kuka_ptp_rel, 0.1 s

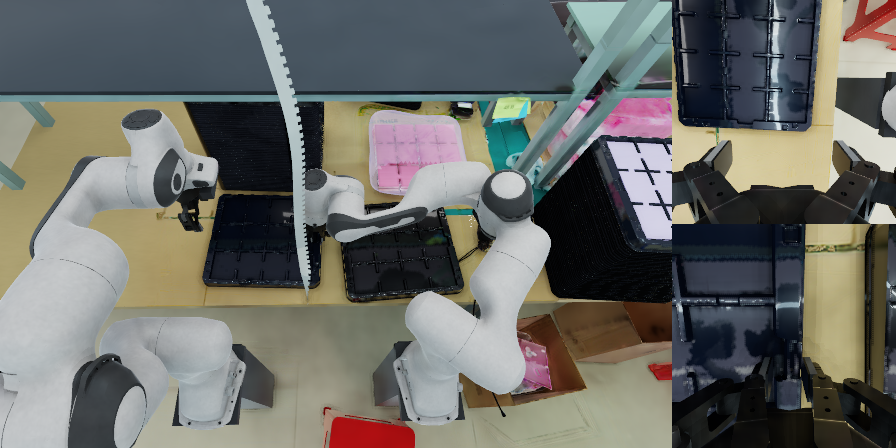R joints 140 -77 -102 -128 -87 107 43, 403 11 39, 0 1 -100, -3 -100 -1, 26. L joints -1 -40 1 -152 -1 112 44, 332 299 320, -1 -2 -100, -100 -1 1, 85. Camera -156 -26 1135, 49 -2 -87, -2 -100 1

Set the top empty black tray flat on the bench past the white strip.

R: PTP_REL {A1 0.03, A2 0.05, A3 -0.06, A4 0.05, A5 0.06, A6 0.04, A7 -0.04}
R: GRIP(40.5)
